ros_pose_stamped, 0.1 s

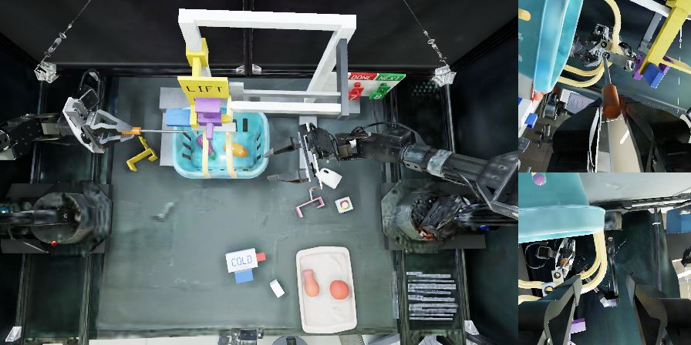R 117 -59 187, -19 96 -19, -98 -17 12, 45. L 194 278 203, -1 -100 1, 39 1 92, 16. Camera 1 -1 899, 14 -3 -99, 0 -100 3
right_pose: {position: {x: 0.1171, y: -0.0585, z: 0.1872}, orientation: {x: -0.565, y: 0.526, z: 0.515, w: 0.373}}
right_gripper: {position: 0.0450}
left_pose: {position: {x: 0.1941, y: 0.2781, z: 0.2029}, orientation: {x: 0.689, y: 0.135, z: -0.147, w: 0.697}}
left_gripper: {position: 0.0159}

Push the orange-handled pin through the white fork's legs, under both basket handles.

right_pose: {position: {x: 0.1695, y: -0.0383, z: 0.2189}, orientation: {x: -0.514, y: 0.511, z: 0.502, w: 0.472}}
right_gripper: {position: 0.0461}
left_pose: {position: {x: 0.1941, y: 0.2781, z: 0.2028}, orientation: {x: 0.689, y: 0.135, z: -0.147, w: 0.697}}
left_gripper: {position: 0.0000}
